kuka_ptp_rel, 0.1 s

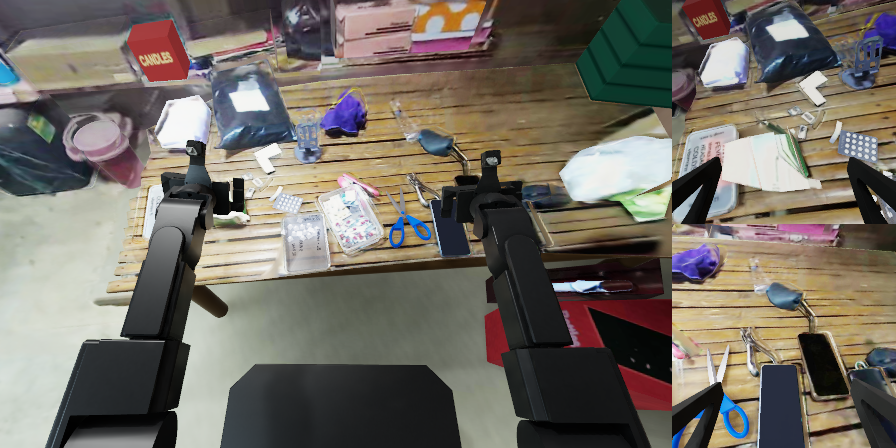R joints -6 9 1 -86 0 -1 35, 608 -269 187, 84 -9 -53, -1 -99 16, 99. L joints 7 -10 0 87 1 0 -36, 613 279 198, 84 9 -53, 2 -99 -15, 100. Torso joints 122. Base. Camera 219 21 700, 51 0 -86, 1 -100 1

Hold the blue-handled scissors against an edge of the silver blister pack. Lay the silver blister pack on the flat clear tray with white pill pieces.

L: GRIP(99.3)
SET_base({forward 5.0, left -0.7, turn_left -0.08})
